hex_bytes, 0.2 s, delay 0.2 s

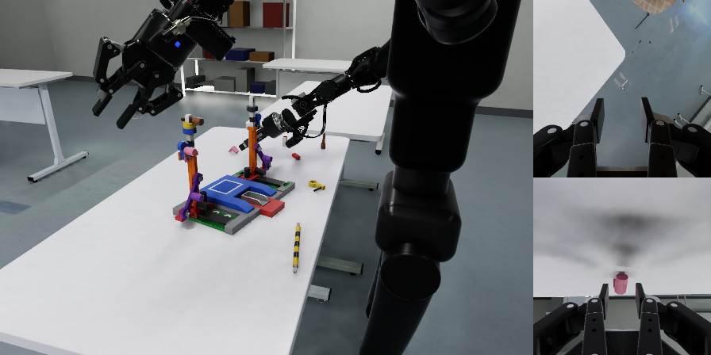R -75 434 1278, -73 61 32, -40 0 -92, 33. L -231 144 566, -64 75 -17, -61 -63 -48, 37. Camera 470, 0 40 92, 100 0 0

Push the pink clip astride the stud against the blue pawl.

8048078448008008009B2800800800800800800915
